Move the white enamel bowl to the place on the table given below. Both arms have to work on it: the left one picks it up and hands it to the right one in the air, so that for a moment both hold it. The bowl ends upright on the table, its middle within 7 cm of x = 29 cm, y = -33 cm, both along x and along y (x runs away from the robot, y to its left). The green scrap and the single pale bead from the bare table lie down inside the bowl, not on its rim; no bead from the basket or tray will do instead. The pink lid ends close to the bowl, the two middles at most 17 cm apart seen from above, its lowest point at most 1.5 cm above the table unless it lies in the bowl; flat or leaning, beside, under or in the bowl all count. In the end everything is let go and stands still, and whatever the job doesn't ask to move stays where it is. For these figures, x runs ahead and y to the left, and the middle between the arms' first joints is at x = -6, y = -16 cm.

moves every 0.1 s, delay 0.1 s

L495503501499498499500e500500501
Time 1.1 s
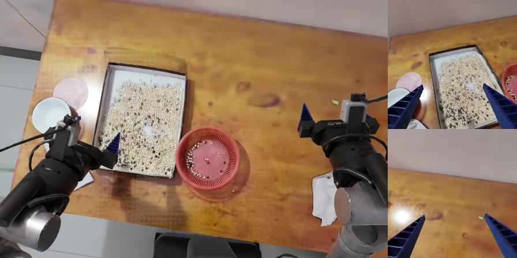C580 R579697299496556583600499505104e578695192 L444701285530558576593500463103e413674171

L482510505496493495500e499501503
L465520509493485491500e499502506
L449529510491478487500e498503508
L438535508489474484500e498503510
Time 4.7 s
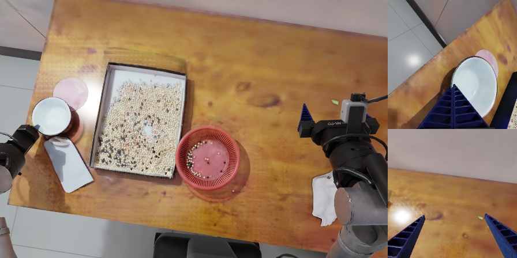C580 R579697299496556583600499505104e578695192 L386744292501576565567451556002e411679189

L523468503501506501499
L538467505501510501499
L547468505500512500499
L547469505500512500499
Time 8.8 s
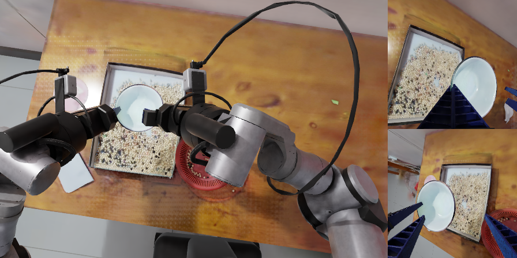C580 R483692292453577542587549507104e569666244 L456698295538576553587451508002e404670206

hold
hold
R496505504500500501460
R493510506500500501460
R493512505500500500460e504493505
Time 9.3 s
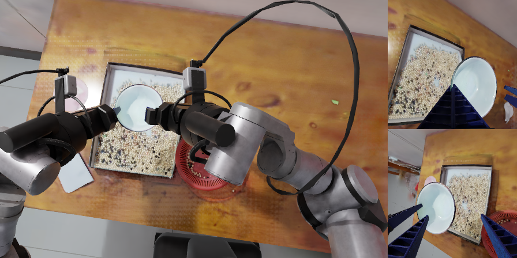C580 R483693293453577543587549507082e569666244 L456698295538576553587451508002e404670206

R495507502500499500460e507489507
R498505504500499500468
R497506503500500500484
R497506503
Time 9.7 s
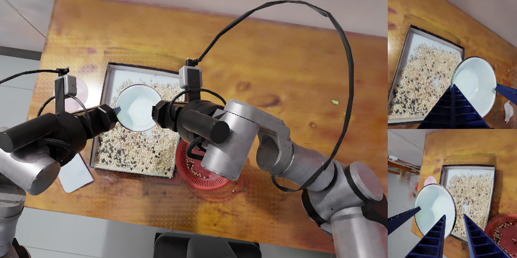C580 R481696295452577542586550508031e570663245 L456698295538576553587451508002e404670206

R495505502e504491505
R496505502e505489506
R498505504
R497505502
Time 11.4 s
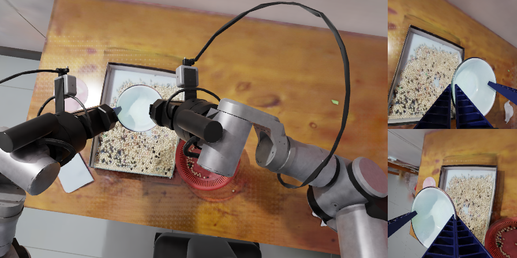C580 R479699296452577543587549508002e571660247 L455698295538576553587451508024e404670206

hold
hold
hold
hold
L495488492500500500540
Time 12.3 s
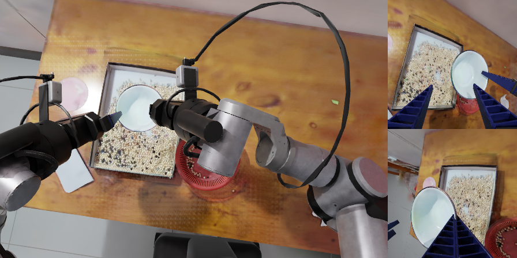C580 R479699296452577543586550508002e571660247 L451688287539576553587451507078e400666202

L495492496501499500518
L500500499500500500505
hold
hold
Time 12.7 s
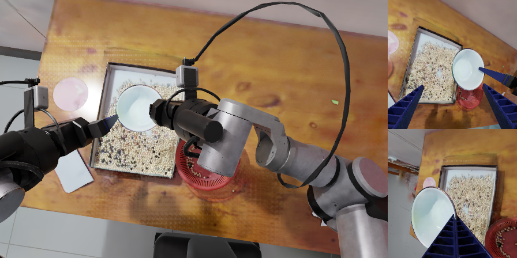C580 R479699296452577543586550508002e572661247 L448684285538575554587451507103e399664200

hold
R504502503500501500498e503501499
R516508512501505501498e514504497
R536518523502510502498e529507493
R555528527502514502498e542510488
R570536526502516501498e551510481
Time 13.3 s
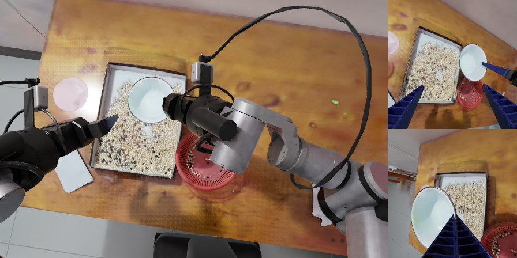C580 R489703303455574549585552500002e580662244 L448683285538575554587451507103e399664200

R581541519503516500498e558508474
R589545509502516500498e562505466
R592546494501514499498e562499460
R591544481500512498498e560492455
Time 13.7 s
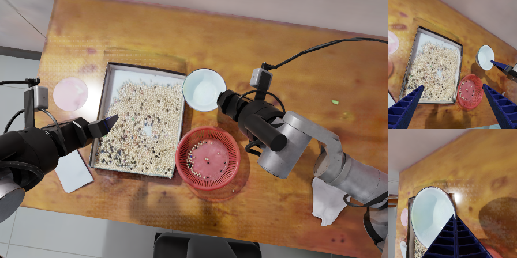C580 R523719309467571562582554482002e602664232 L448684285538576554587451507103e399664200

R585542467499509498498e554486452
R576537457497506498498e548480453
R565532449495504499498e540475456
R554524449495502499498e531473462
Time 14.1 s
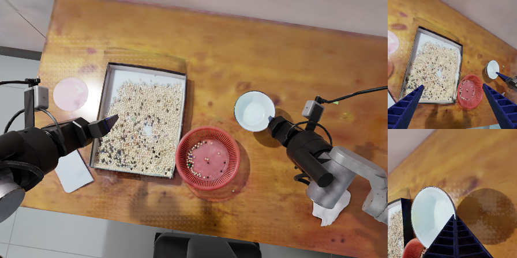C580 R559736293476573564580552470002e624657212 L448684285538576554587451507103e399664200

R542519452495501499498e523475469
R529513462496501499498e515480478
R516507476497500499498e508488488
R506503490e503495496
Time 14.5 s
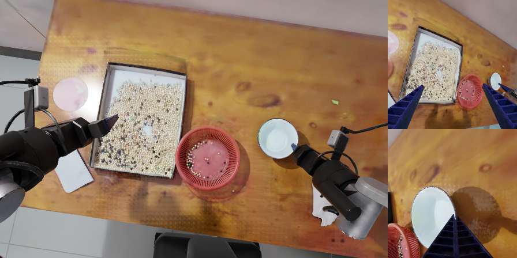C580 R571741278478577560580550466002e631650202 L448684285538576554587451507103e399664200

R501501498
hold
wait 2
R501502500
R501505500
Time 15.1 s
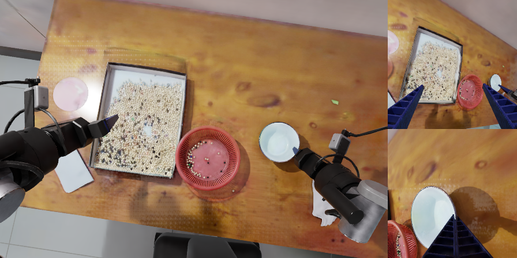C580 R572741277478577559580549466002e632649201 L448684285538576554587451507103e399664200

R500504500
R499505499
R499506499
R499505499
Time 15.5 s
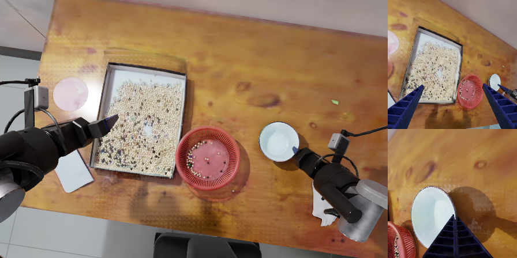C580 R572743277478577560580549466002e631650201 L448684285538576554587451507103e399664200

R500503499
R500503499
R500504499
R500504499
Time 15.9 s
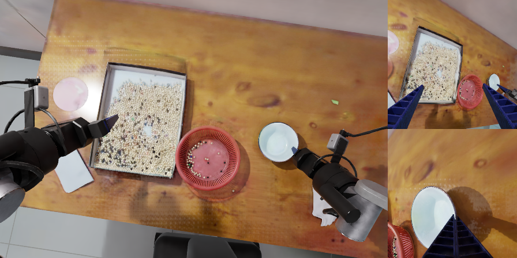C580 R572744277478577560580549466002e631651201 L448684285538576554587451507103e399664200

R500503499
R500503499
R500504499
R500504499
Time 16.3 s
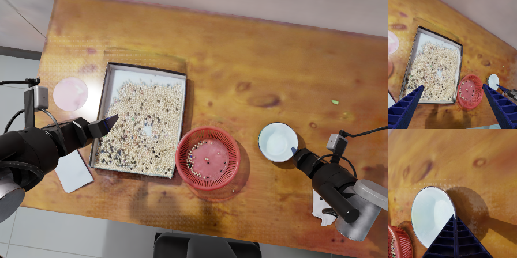C580 R572745277478577560580549466002e631652201 L448684285538576554587451507103e399664200

R500504498
R500500500
hold
hold
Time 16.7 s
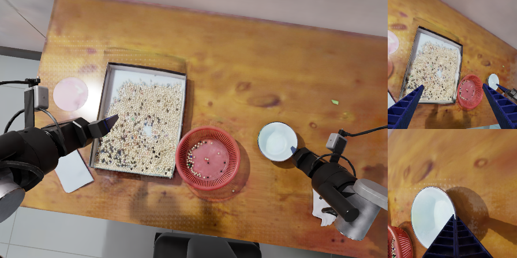C580 R571745278478577560580549466002e631652201 L448684285538576554587451507103e399664200

hold
hold
R501501500501500500528
R501501500501500500528
R500500499500500500521
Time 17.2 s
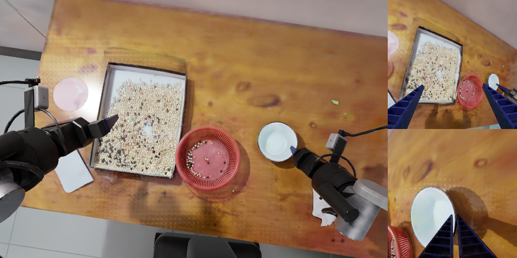C580 R572746277478577560580549467017e631652201 L448684285538576554587451507103e399664200

R499499501500500500505
hold
hold
hold
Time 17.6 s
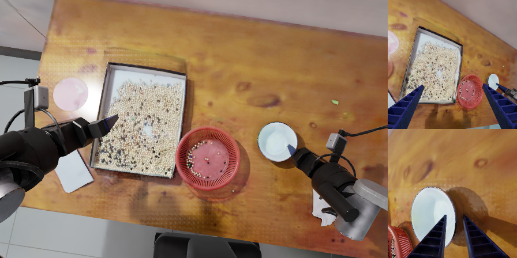C580 R572745278478577560580549466030e631651201 L448684285538576554587451507103e399664200

R503489493
R506476486
R511469497495503494500
R514469509490506489500
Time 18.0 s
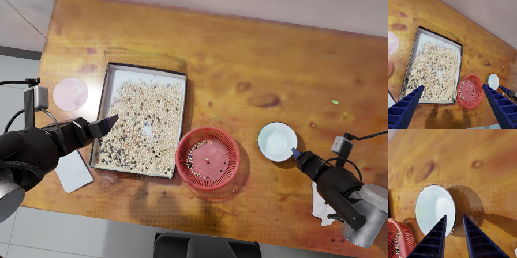C580 R574740274480579558581547464030e632647201 L448684285538576554587451507103e399664200

R513465521490506487500
R514469520489506487500
R506481515495503493500
R501492509
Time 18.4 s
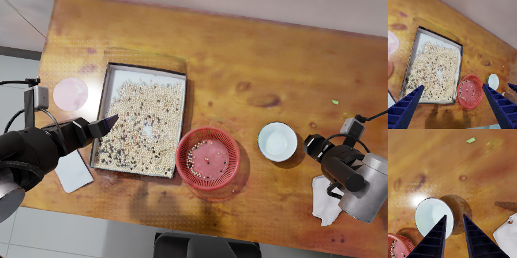C580 R580727281499589546583526451030e631639212 L448684285538576554587451507103e399664200

hold
hold
R502502502e499501501
R505506511501499498500e497504504
R511511522502497497500e495508507
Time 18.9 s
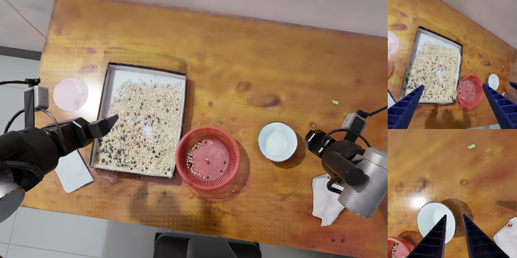C580 R581728282500589546583526451030e630640214 L448684285538576554587451507103e399664200

R517515532503496495500e493511509
R524519537503497493500e490513512
R526521540503496492500e488515514
R530522540504495491500e487515513
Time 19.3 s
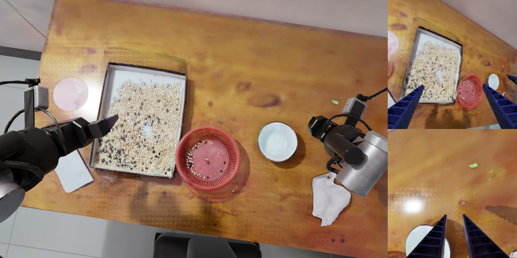C580 R588735294504587549588520457030e627644218 L448684285538576554587451507103e399664200

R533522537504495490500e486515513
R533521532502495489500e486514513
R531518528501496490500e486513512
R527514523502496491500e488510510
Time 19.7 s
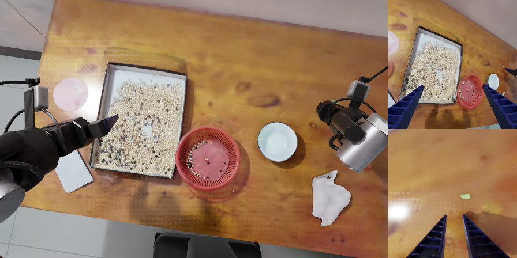C580 R601744308512584553593508465030e622650223 L448684285538576554587451507103e399664200

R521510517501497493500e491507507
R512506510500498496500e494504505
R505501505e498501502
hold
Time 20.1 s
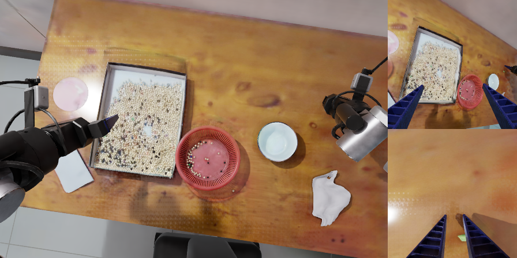C580 R609748314517582554595500469030e618653226 L448684285538576554587451507103e399664200

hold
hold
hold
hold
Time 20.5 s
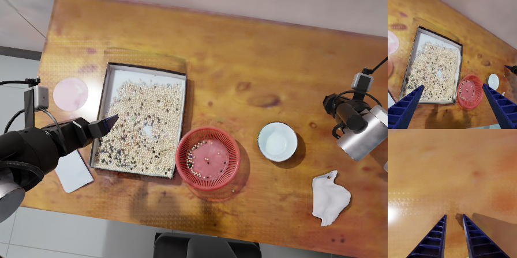C580 R609748314517582554595500469030e618653226 L448684285538576554587451507103e399664200

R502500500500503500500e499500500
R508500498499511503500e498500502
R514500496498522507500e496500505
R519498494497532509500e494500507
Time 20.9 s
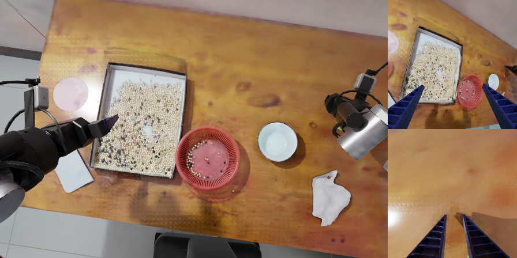C580 R611748313520584551591503458030e617653227 L448684285538576554587451507103e399664200

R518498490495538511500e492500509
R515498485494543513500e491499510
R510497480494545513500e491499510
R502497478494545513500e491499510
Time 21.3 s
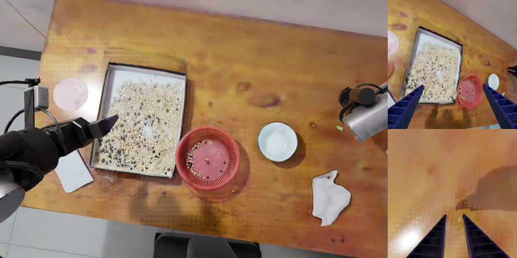C580 R617748306529591529551511415030e614653231 L448684285538576554587451507103e399664200

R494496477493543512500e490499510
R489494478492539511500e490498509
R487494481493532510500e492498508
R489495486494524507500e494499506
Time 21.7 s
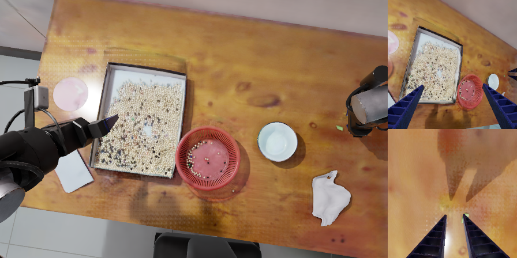C580 R614746297522598504491506401030e611652234 L448684285538576554587451507103e399664200

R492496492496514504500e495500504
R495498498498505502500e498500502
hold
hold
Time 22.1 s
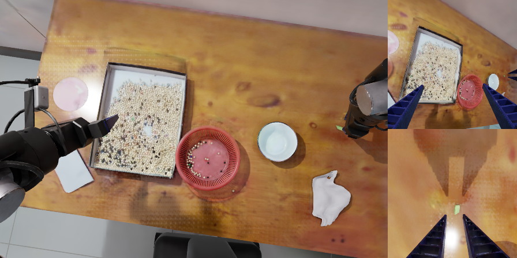C580 R611745294516599496474500404030e609652236 L448684285538576554587451507103e399664200

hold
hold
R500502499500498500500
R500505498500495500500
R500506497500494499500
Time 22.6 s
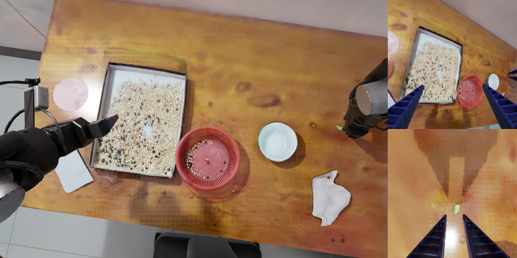C580 R611746294516599496476500403030e609652236 L448684285538576554587451507103e399664200

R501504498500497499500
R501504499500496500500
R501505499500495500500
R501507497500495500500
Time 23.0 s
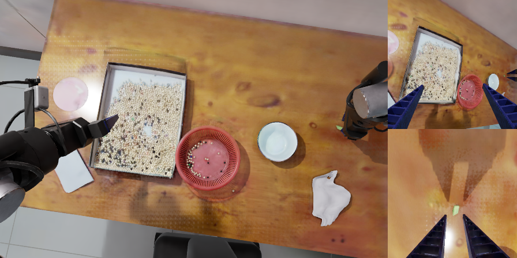C580 R611747293517599497483500402030e609653235 L448684285538576554587451507103e399664200

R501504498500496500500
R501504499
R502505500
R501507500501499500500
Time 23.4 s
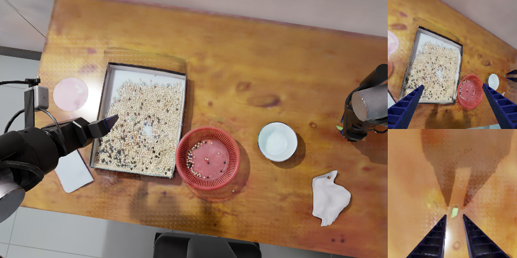C580 R611749293517599498487500401030e610654235 L448684285538576554587451507103e399664200

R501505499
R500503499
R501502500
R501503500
